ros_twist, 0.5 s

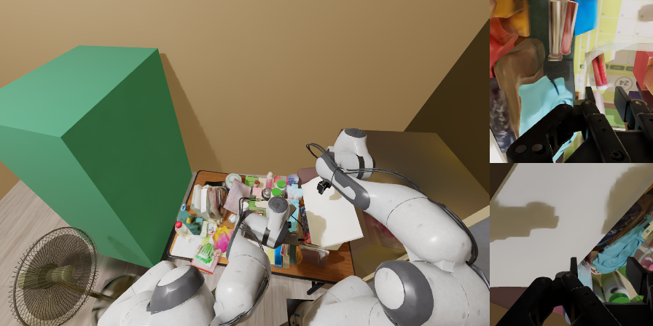R 467 -361 321, 0 0 -100, -64 76 0, 54. L 346 -153 141, 18 -11 -98, 4 99 -11, 28. Camera -102 -3 1123, 66 2 -75, 5 -100 2

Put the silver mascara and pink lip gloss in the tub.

right_twist: {linear: {x: 0.000, y: 0.000, z: 0.000}, angular: {x: 0.00, y: 0.00, z: 0.00}}
right_gripper: {position: 0.054}
left_twist: {linear: {x: -0.082, y: -0.025, z: -0.004}, angular: {x: -0.01, y: -0.55, z: -0.35}}
left_gripper: {position: 0.028}
